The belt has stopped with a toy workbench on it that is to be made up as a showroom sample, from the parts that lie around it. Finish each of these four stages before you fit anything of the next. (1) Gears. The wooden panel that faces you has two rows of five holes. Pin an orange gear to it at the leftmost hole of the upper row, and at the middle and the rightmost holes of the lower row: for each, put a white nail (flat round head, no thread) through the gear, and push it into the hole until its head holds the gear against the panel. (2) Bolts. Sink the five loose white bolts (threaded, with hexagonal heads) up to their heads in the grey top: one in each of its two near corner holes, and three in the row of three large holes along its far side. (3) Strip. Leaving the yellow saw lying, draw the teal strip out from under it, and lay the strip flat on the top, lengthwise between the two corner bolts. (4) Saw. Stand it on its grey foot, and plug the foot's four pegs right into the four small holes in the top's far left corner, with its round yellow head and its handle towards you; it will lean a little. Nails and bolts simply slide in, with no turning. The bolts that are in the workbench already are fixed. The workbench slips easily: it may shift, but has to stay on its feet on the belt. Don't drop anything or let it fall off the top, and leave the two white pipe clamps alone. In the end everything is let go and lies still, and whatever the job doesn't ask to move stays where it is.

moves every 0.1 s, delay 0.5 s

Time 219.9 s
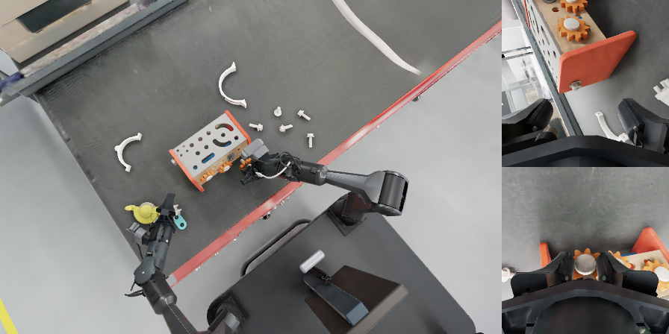C576 R500730305450584520428473436025 L440712272505546588477587456071

R506503505504497496490
R506503505504497496490
R506503505504497496490
R506503505504498496490
R506503505504498496490
R505503504504498497490
R504502504503498497490
R504502504503498497490
R504502503503498497490
R504502503503498497490
R504502504503498497490
R504502504503498497490
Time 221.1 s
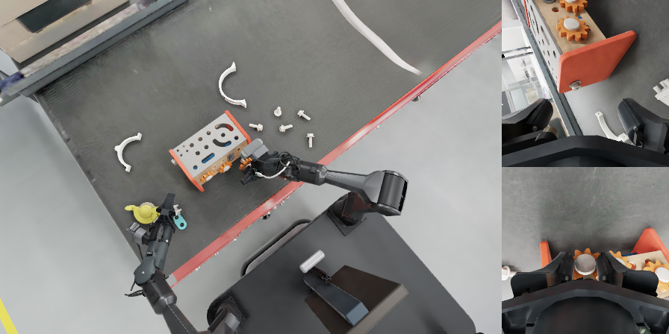C576 R500730305451585520429474435025 L440712272505546588477587456071

R504502504503498497490
R504502504503498497490
R504502503503498497490
R503502503502499498490
R502501502
R502501502
R502501502
R502501502
R501501502
R501501501
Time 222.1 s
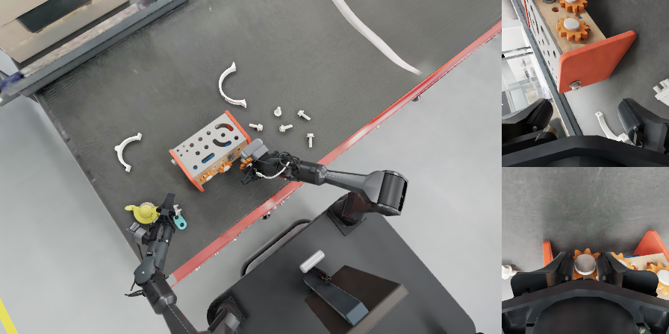C576 R500731306452585521429476434025 L440712272505546588477587456071

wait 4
R500502504
R498503506
R497503507
R495502507
R494501507
R494500508
R494499506
R495497503
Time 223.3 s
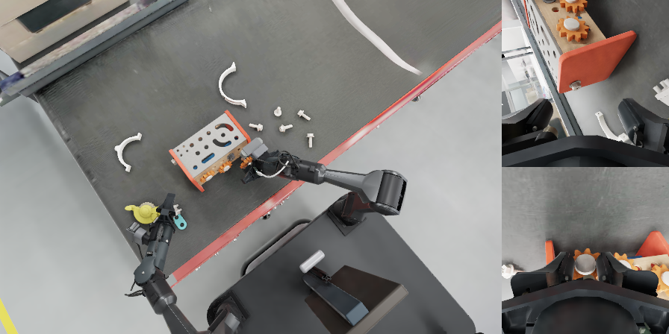C576 R501732307453586522429478433025 L440712272505546588477587456071

R496497501
R497496500
R497496500
R497497500
R497497500
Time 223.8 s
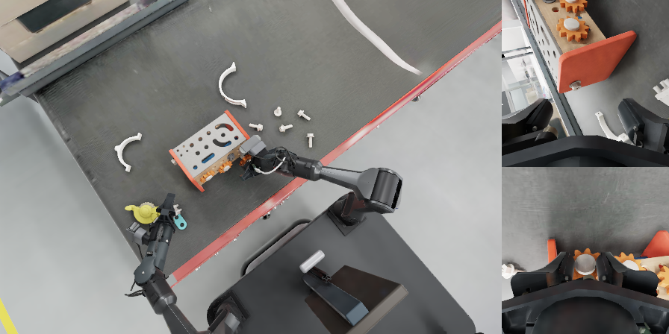C576 R500733310454586521429479433025 L440712272505546588477587456071

R497496500
R497497500
R497497500
R497497500
R497497500
R497497500
R498497500
R498498500
R499498501
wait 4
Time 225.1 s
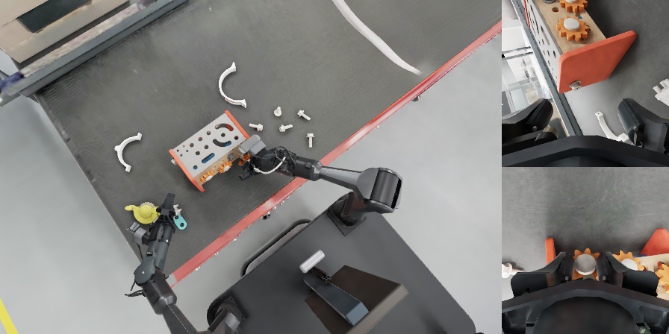C576 R499733310453586521429478433025 L440712272505546588477587456071

R499499502
R498500504
R498502505
R499505505
R500506505
R501506504
R499504504499502498490
R499503502497504496490
R498501501495506494490
R499501500494507493490
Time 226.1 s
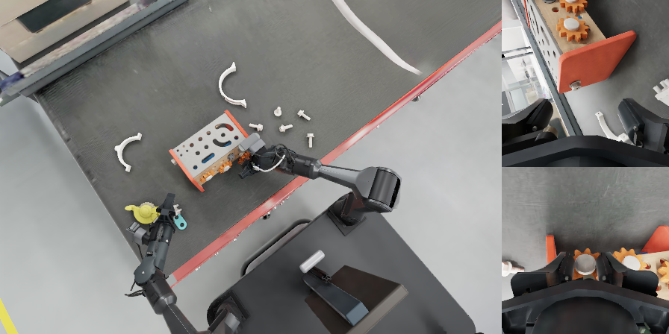C576 R498733312453585521429477433025 L440712272505546588477587456071

R498500499494508492490
R499500499494508492490
R501500499496506493490
R503501498498503495490
R504501497499501497490
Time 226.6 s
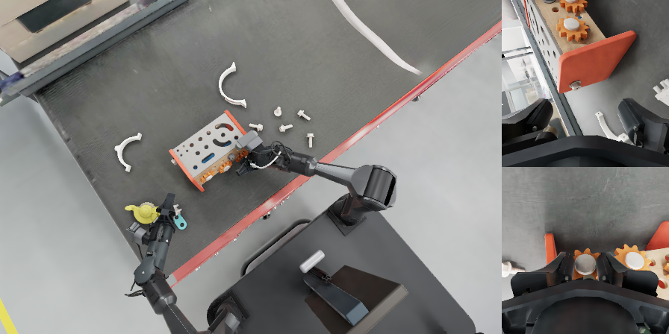C576 R497733313455587521426477437025 L440712272505546588477587456071

R504501497
R504501497
R504501497
R504501497
R504501498
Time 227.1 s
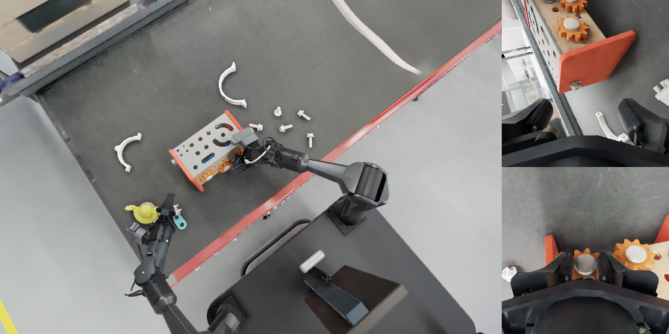C576 R495733314462591519419478445025 L440712272505546588477587456071

R503501498
R503501498
R503500499
R503500499
R503501499
R503501499
R503501499
R503501499
R503501499
R503501499
R501501501
R500501503
R500500502500499499514
R499501501500499499512
R499501501500499500510
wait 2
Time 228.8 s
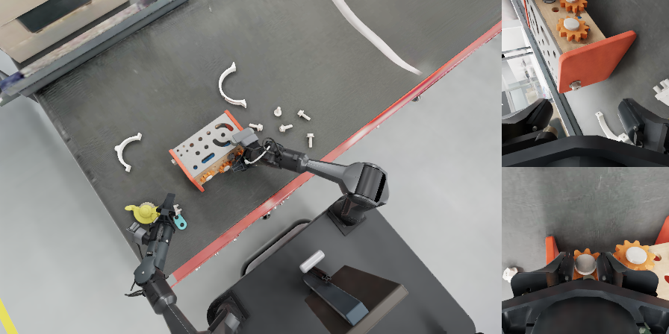C576 R495733314463591519419479445025 L440712272505546588477587456071

hold
R504499495
R509498488
R513497483
R514494480
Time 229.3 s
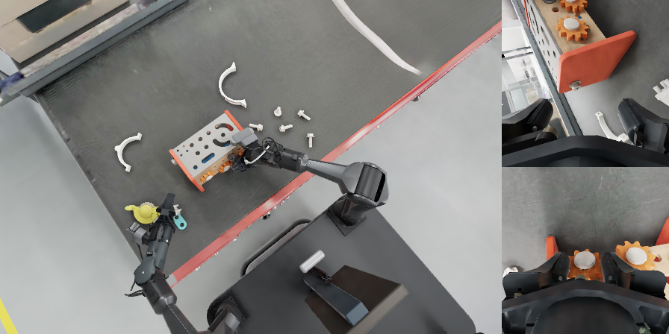C576 R496733314464591519419480445036 L440712272505546588477587456071

R503494482506499498511
R494496486510498496511
R490498490511498496506
R490500494510498496506
R491502496509499495505
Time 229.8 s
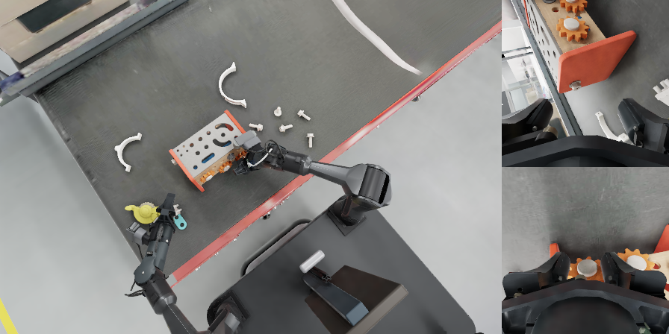C576 R499733311465592518419480445036 L440712272505546588477587456071

R493502497508499495500
R494501498508499495500
R496501499507499496500
R496501503506500497500
R496501507505500498500
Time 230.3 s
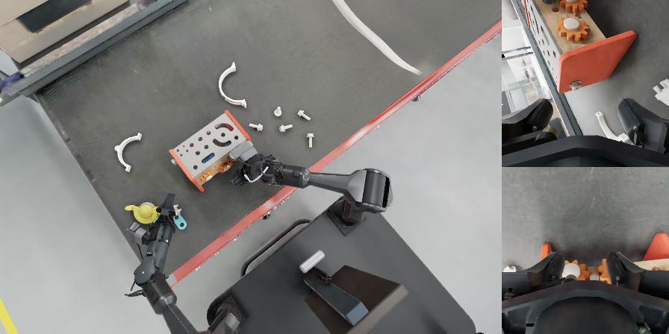C576 R496732304467591526421488440050 L440712272505546588477587456071

R497501508504500498500
R499500506503500498500
R501499505
R502499504
R503499504
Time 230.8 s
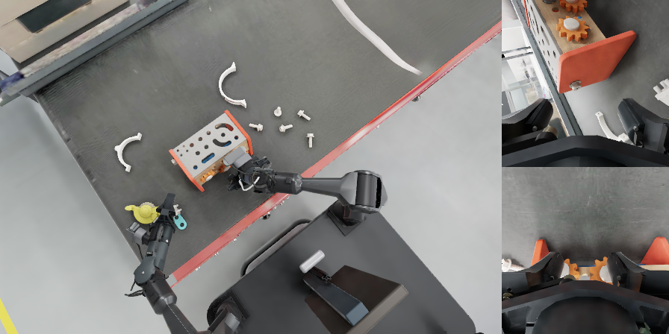C576 R493732303470590532422496438051 L440712272505546588477587456071

R503499504
R502499504
R503499504
R503499504
R503500504
R503500504
R503499504
R503500504
R503500504
R500500507
R498501510
R499500509
R499500510
R498500510
R498500510
R498501510
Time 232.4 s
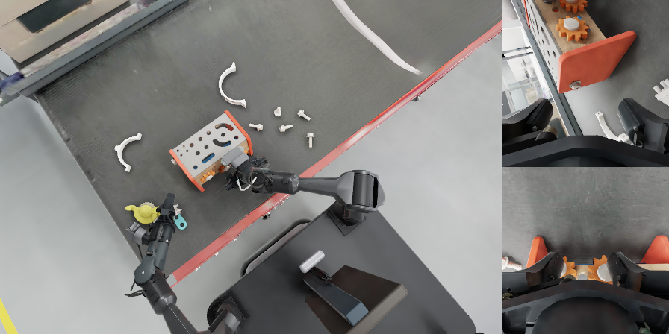C576 R491733304470589533422496438051 L440712273506546588477587456071

R498501511
R499500510
R500499508
R501498506
R501498506
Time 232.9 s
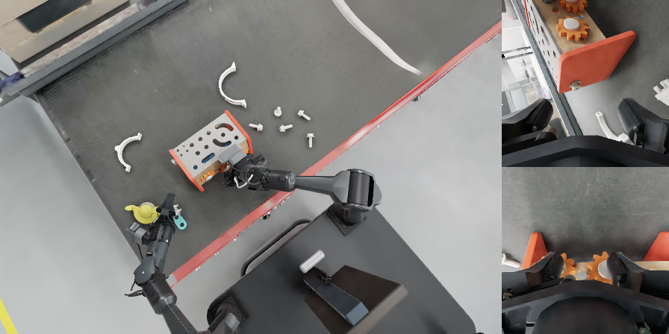C576 R489733306470589533422497438051 L440712273505546588477587456071

R501498506
R501498505
R501499504
R501499503
R501499502
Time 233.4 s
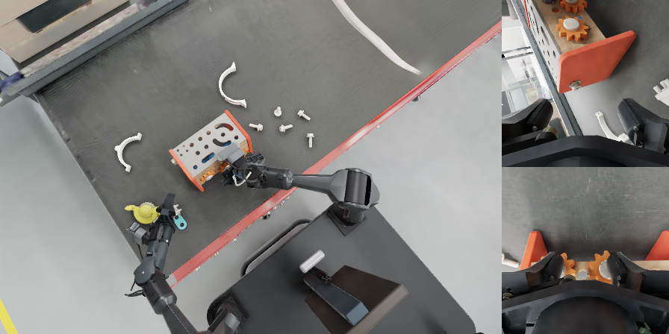C576 R489734307471590533422497438051 L440712273506546588477587456071

R501499502
R501499502
hold
hold
R504498499
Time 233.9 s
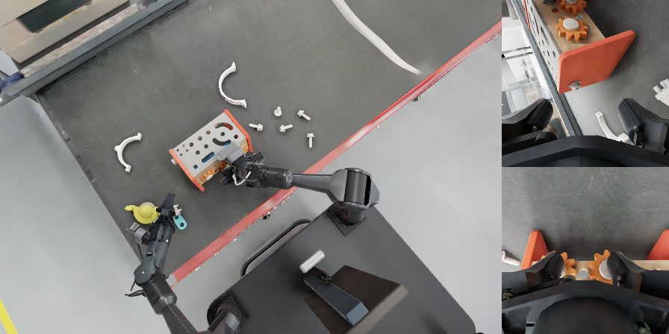C576 R489734308471589534422498438051 L440712273506546588477587456071

R507497497500499500500
R511494488
R515490480500499501500
R500476472498500505477
R484465467496502509477
R472471465494503509467
R469482465492503509478
R471495466492502506490
R479503473493502503500
R481503477494501503500
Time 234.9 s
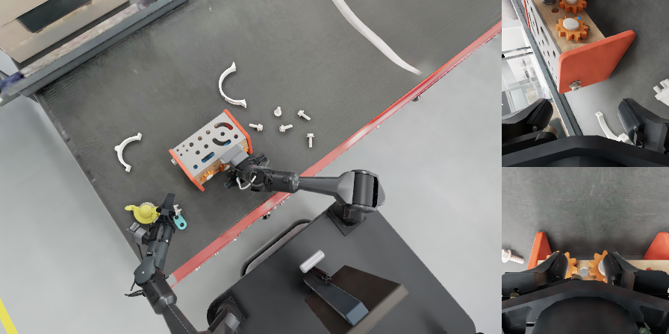C576 R490729304469589535423498437035 L440712272506546588477587456071

R483501481494501503500
R483500483495501503500
R485500484495501503500
R488500486496501502500
R492499487496500502500
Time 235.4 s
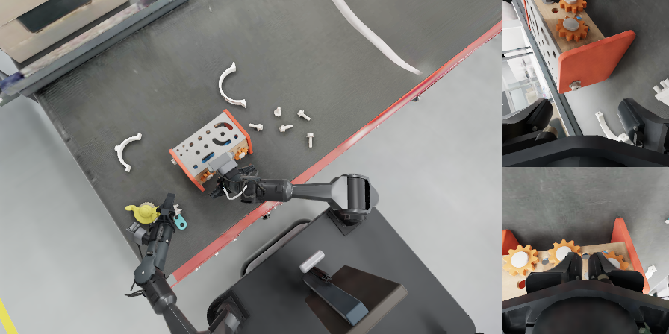C576 R479723294461587530421486440006 L440712272506546588477587456071

R494499491497500501500
R494499495497500501500
R494499497
R494500498
R496499498
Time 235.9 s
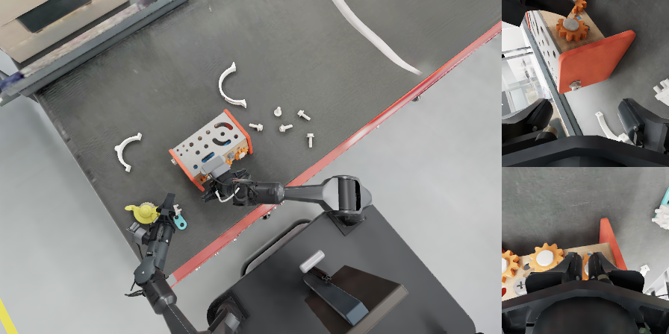C576 R473724291460587528421482442006 L440712272506546588477587456071

R498498497
R499497495
R499497494
R499497494
R499497494
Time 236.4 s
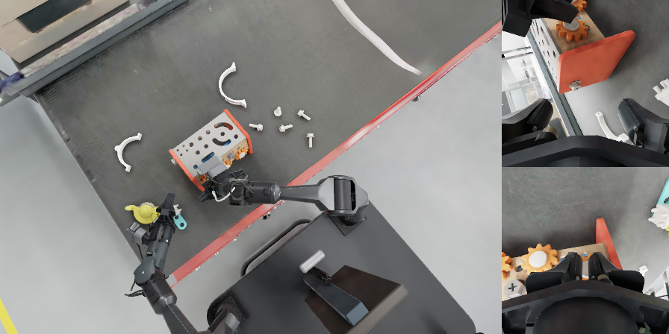C576 R471725291460588527421481442006 L440712272506546588477587456071

R499497494
R500497495
R500497495
R500497496
R500498496
R500497495
R500497496
R500497496
R500497496
R500498495
R500497496
R497498499
R495498502
R495499502
R496500503
R496500503
R495500503
R495500504
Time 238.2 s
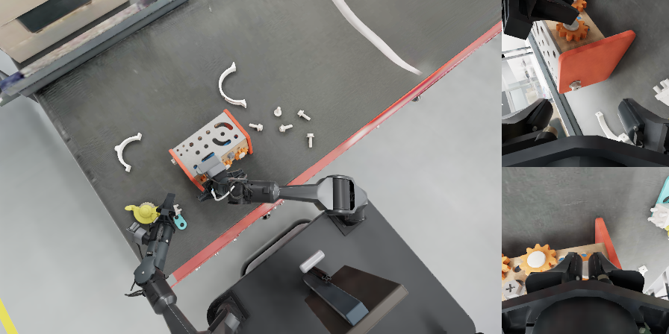C576 R470725291460588526421480442006 L440712272506546588477587456071

R495500505
R495499504
R496499503
R498499502
hold
